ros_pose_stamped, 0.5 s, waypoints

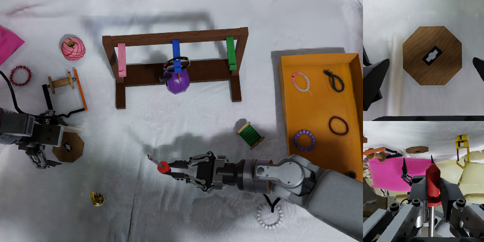R 402 91 99, 8 94 -32, -100 8 -2, 16. L 461 356 36, 9 -42 -91, -99 5 -11, 97. Camera 146 40 1229, 32 2 -95, 7 -100 0
right_pose: {position: {x: 0.4015, y: 0.0913, z: 0.0993}, orientation: {x: -0.556, y: 0.594, z: 0.389, w: 0.432}}
right_gripper: {position: 0.0159}
left_pose: {position: {x: 0.4615, y: 0.3562, z: 0.0359}, orientation: {x: 0.665, y: -0.714, z: 0.186, w: 0.113}}
left_gripper: {position: 0.0975}

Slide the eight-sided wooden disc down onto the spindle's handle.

right_pose: {position: {x: 0.4015, y: 0.0914, z: 0.0995}, orientation: {x: -0.556, y: 0.594, z: 0.389, w: 0.432}}
right_gripper: {position: 0.0000}
left_pose: {position: {x: 0.4613, y: 0.3505, z: 0.0219}, orientation: {x: 0.666, y: -0.714, z: 0.184, w: 0.114}}
left_gripper: {position: 0.0979}
